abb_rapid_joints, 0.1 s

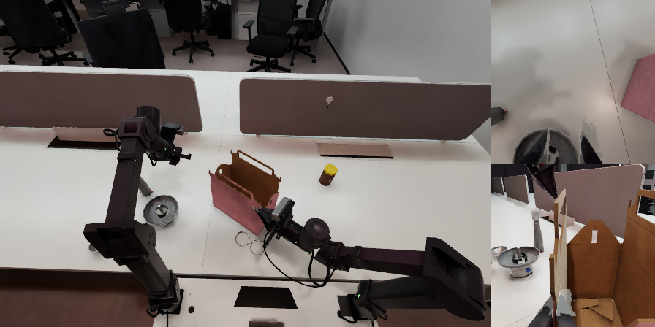R joints 58 76 26 52 3 -1, 225 33 200, 57 82 0, 82 -57 -2, 2. L joints 7 96 109 -77 9 20, 379 322 251, 41 -11 -91, -26 -97 0, 23. Camera -100 75 817, 64 0 -77, 2 -100 2
T_ROB_R: MoveAbsJ [57.7,76.5,25.7,52.3,2.8,-1.1], vmax, fine, tool0;
T_ROB_R: g_MoveTo 2.4;
T_ROB_L: MoveAbsJ [7.4,95.7,109.0,-77.2,8.7,20.5], vmax, fine, tool0;
T_ROB_L: g_MoveTo 23.5;

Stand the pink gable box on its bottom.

T_ROB_R: MoveAbsJ [57.7,76.6,25.6,52.6,2.8,-1.2], vmax, fine, tool0;
T_ROB_R: g_MoveTo 0.0;
T_ROB_L: g_MoveTo 24.0;
